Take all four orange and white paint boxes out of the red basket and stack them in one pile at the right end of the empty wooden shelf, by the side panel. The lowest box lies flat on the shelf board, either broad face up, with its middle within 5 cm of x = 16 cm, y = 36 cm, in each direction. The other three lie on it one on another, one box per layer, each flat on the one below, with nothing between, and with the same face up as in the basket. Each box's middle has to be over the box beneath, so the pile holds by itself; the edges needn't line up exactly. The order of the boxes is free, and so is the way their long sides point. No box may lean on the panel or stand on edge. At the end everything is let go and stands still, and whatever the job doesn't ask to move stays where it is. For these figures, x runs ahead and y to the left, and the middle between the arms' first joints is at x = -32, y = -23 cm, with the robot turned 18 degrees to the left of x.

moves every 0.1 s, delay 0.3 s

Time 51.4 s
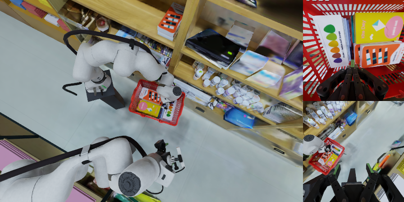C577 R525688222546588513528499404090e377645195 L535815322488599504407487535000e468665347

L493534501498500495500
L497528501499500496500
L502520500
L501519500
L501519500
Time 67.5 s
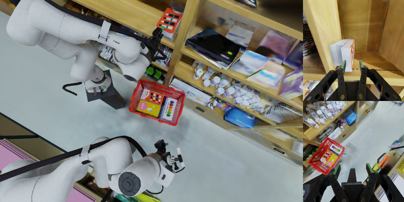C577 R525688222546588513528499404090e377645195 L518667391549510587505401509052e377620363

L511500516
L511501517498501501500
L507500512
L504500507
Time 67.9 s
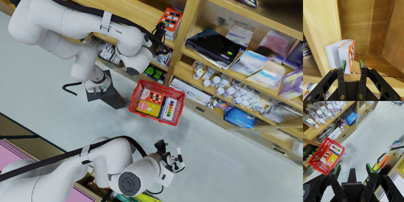C577 R525688222546588513528499404090e377645195 L522666397548516586507401514052e378620364

L498500496
L495500489
L489500480500500500483
L485500476500499500483
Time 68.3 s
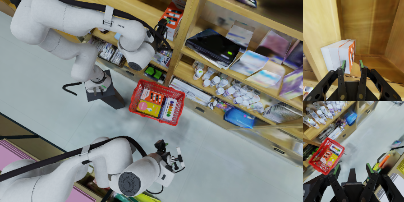C577 R525688222546588513528499404090e377645195 L524666401549518586509402515052e379619364

L484501477500499500468
L487501481500500500477
L490501485500500500482
L494500492500500500488
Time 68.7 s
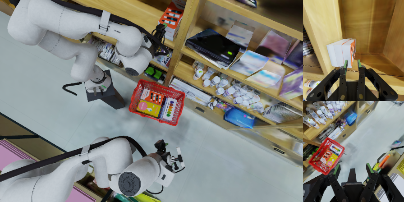C577 R525688222546588513528499404090e377645195 L519666391549517586508401515035e376620364

L495500493500499500480
L495501494499500500483
L494500492500500500482
L494500493500500500488
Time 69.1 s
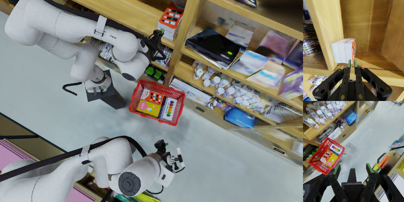C577 R525688222546588513528499404090e377645195 L517666387549517586508401515018e374620364

L495501494
L496500493
L495500493
L496500496
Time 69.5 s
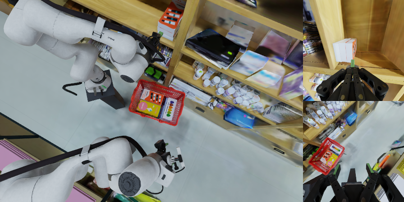C577 R525688222546588513528499404090e377645195 L515666385549517586508401515000e374621364

L498501499
hold
hold
hold
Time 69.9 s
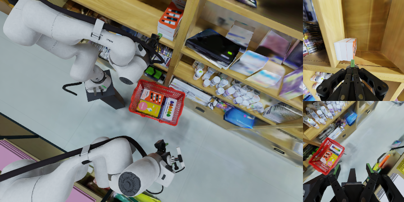C577 R525688222546588513528499404090e377645195 L514666382549517586508401515000e373621364

L501504499498500500500e502499500
L506514495495499500500e509497497
L513529489490499501500e521494493
L520545483486498501500e534492488
L523558479482496500500e542492485
L524568474478493500500e550494483
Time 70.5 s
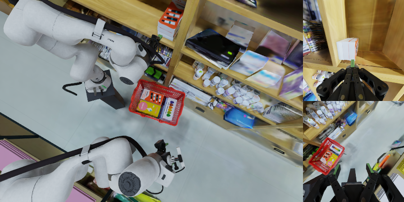C577 R525688222546588513528499404090e377645195 L515670381548522585508402520000e376620363

L524578468475491500500e557498482
L523586464473488499500e562502482
L519593461472484499500e566508482
L517597457471480499500e569515484
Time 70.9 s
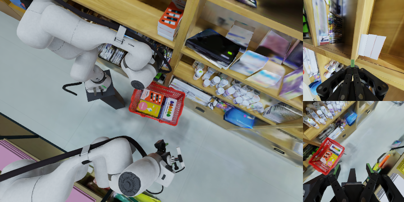C577 R525688222546588513528499404090e377645195 L524696372542546578506413548000e394618357

L514597455471476498500e570522486
L511597455471472498500e568529489
L507595456473470499500e565535492
L506591458476468500500e561540493
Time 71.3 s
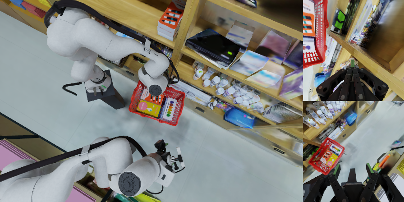C577 R525688222546588513528499404090e377645195 L531742352522579558483445582000e424624350

L503586461479467500500e555544496
L502580466481467500500e548545498
L501572471484468500500e540544500
L500563477487470500500e533542501
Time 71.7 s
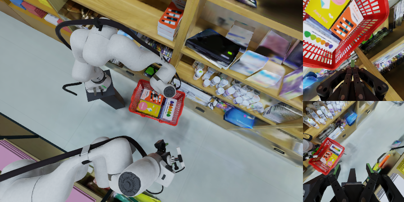C577 R525688222546588513528499404090e377645195 L532777337504594534447473580000e446637347

L499554481490474501500e526538501
L499543486492479501500e519531501
L500530491495485501500e513523501
L500516495497491500500e507513502
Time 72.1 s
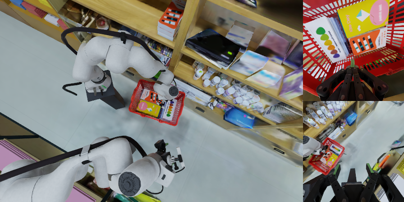C577 R525688222546588513528499404090e377645195 L531806326493599512415487552000e463655346

L500505497499496500500e502504501
hold
hold
hold
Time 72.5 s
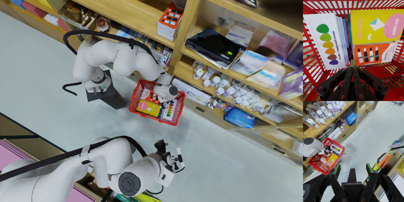C577 R525688222546588513528499404090e377645195 L531818323490599504407489535000e468664347

hold
L500512501499501498500
L500526503498501496500
L500523503499500497500
L500520502500500498500
L502513500500500498500
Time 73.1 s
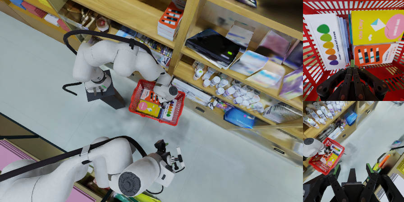C577 R525688222546588513528499404090e377645195 L531820323492600503407491535000e468665347

L500515501
L499516501
L502511501
L501508501
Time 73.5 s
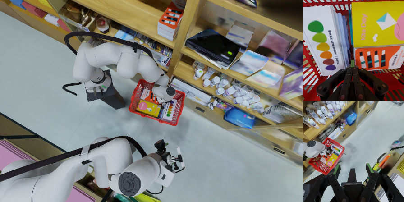C577 R525688222546588513528499404090e377645195 L530828324494600502407494535000e471670346

L496507503502501503500
L493504505503501506500
L493503505503500507500
L495504504502500506500
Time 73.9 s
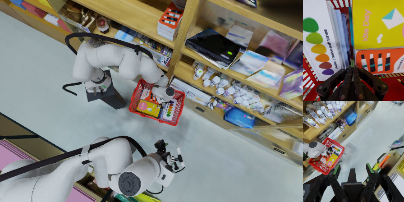C577 R525688222546588513528499404090e377645195 L530832324494600502407494535000e472674346

L493505504502500506500
L493505504502500507500
L496503502501500505500
L497503502
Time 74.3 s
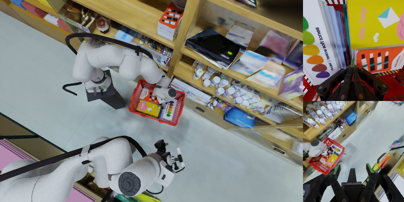C577 R525688222546588513528499404090e377645195 L528833326486599506407485535000e472676346

L497502501
L497502501
L497502501
L497502501
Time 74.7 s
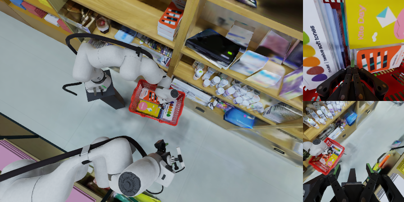C577 R525688222546588513528499404090e377645195 L527834326481598507408479534000e473677346

L497502501
L497502501
L497502501
L497501501
L497501501
L497501501
L497501501
L497501501
L496495503
L495489504501500502500
L493478506502499506500
L491472505503498509500
L490469505504499512500
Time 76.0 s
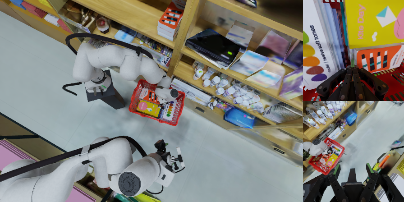C577 R525688222546588513528499404090e377645195 L527833327481598507408480534000e473676346

L490470505505499514500
L490470505506500517514
L491470504506500517507
L492474503506500517517
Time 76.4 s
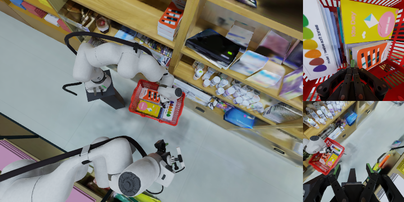C577 R525688222546588513528499404090e377645195 L525822328469595511411467531000e471671347

L490478503507500518508
L490481503507500518521
L486481504507500518511
L485484505506500517513
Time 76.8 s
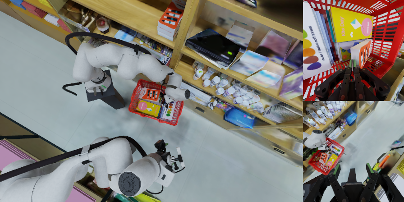C577 R525688222546588513528499404090e377645195 L522809330446582518423443527018e472675345

L484485506506500516500
L487489506506500516500
L488490505506501516500
L493493503504500510508
